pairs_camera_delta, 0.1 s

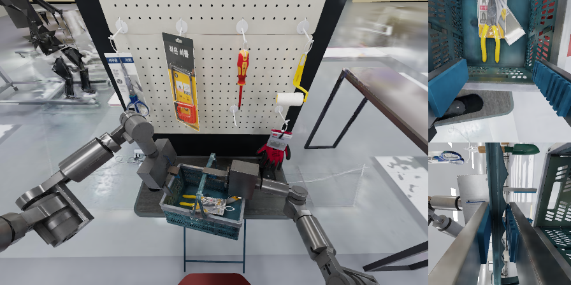R -24 105 637, -97 -18 19, 1 71 70, 13. L -152 154 687, 23 71 66, -22 70 -68, 67. Base. Camera 827, 0 -71 -71

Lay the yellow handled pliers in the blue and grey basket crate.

R: position x=+9 y=-3 z=+8 rotation rx=+0.2 ry=+1.2 rz=+1.2 grip=-13 | L: position x=-3 y=+0 z=-1 rotation rx=-0.1 ry=+0.0 rz=-0.1 grip=-1 | base forward=+0 left=+0 turn_left=+0.0
